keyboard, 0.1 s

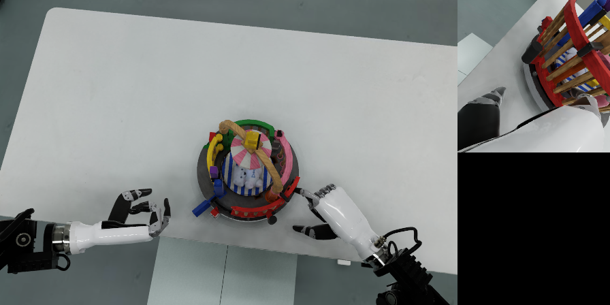R 131 749 96, -86 50 10, -20 -50 84, 79, tips -26 117 207, -28 206 207, -39 127 163, -60 130 156, -82 134 150. L -152 680 116, 39 49 78, 86 11 -50, 30, tips 28 114 189, 30 180 200, 37 127 148, 58 132 142, 80 136 135. Camera 773, -1 96 29, 100 1 0

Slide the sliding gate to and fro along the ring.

R> d2 w2 k1 q1 z5 L> z5
